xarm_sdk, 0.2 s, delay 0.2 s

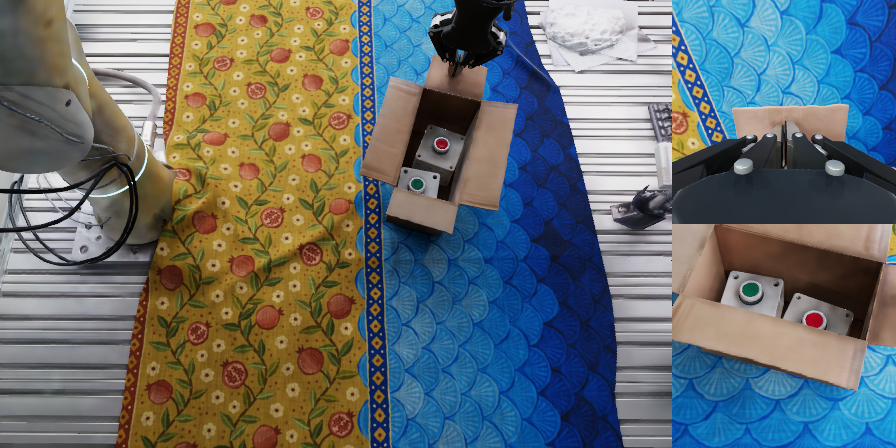R 552 182 162, -1 0 -100, 96 -28 -1, 1. Camera 350 -368 826, 0 37 -93, 100 0 0
arm.set_servo_cartesian([552.5, 182.2, 162.4, -179.4, 0.2, 73.8])
arm.set_gripper_position(10)

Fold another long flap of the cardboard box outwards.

arm.set_servo_cartesian([558.2, 180.8, 164.1, -179.6, 0.2, 73.5])
arm.set_gripper_position(2)
